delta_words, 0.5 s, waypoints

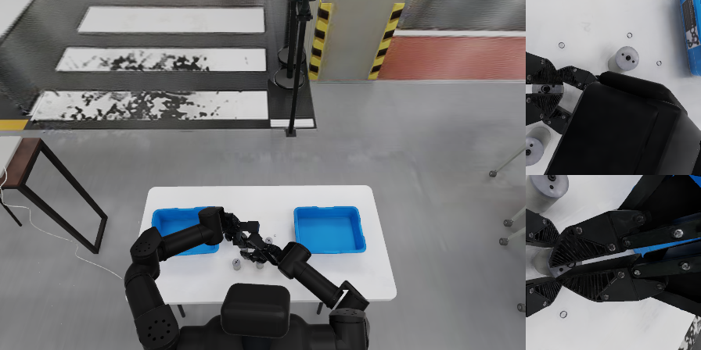R -62 1425 551, -59 71 39, 55 0 84, 35. L -60 1366 553, 33 94 -4, -15 1 -99, 11. Camera 1458, 1 83 56, 100 -1 0

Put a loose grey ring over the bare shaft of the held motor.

R right 0 tipaway 0 close 7 L left 1 down 7 tipaway 0 close 5
